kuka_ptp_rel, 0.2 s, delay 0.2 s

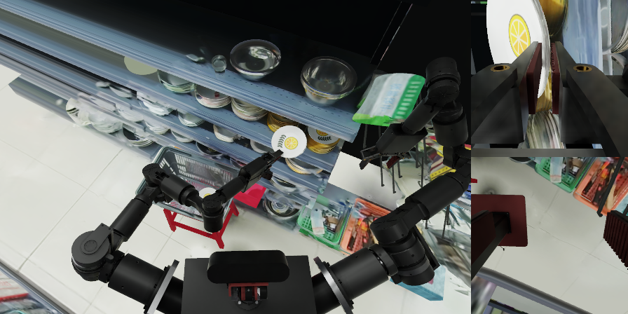R joints -58 11 126 -108 128 143 69, 322 -464 148, -2 1 -100, 1 -100 -1, 86. L joints 10 91 -27 -111 -11 91 18, 404 -139 112, 66 -65 -38, -27 26 -93, 8. Camera -95 13 962, 50 1 -86, -2 -100 -3

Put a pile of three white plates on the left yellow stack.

L: PTP_REL {A1 0.47, A2 0.08, A3 -0.44, A4 0.11, A5 0.27, A6 -0.07, A7 0.23}
L: GRIP(0.0)
